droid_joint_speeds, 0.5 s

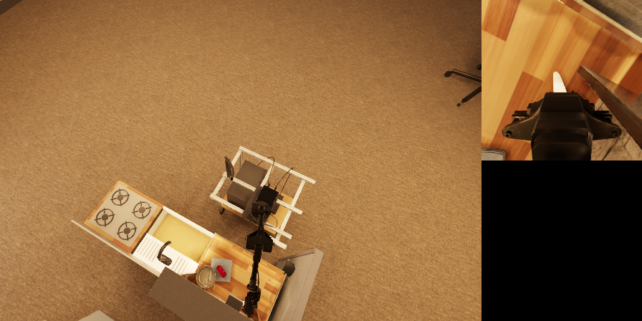R joints 20 41 -8 4 57 -100, 393 136 12, 1 0 -100, 89 46 2, 21. Camera 331 63 1338, -39 -21 -90, -47 88 0

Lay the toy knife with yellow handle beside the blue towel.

[0.00, -0.13, 0.05, 0.00, 0.07, 0.00, 1.00]
